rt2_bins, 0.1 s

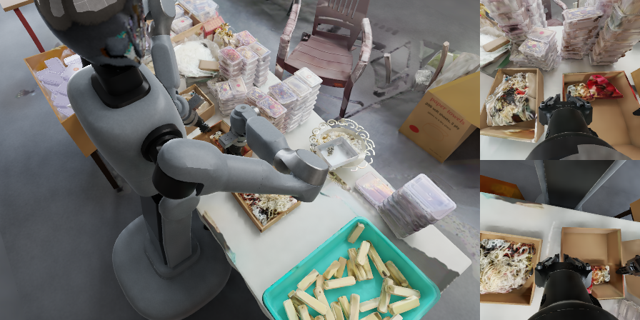R 270 3 60, -20 8 -98, -9 99 10, 13. L 308 216 62, 48 10 -87, 8 -99 -7, 18. Camera -106 -595 1220, 31 43 -84, 82 -58 1

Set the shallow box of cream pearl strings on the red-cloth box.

0 128 128 131 128 128 128 223 128 128 131 128 128 128 208
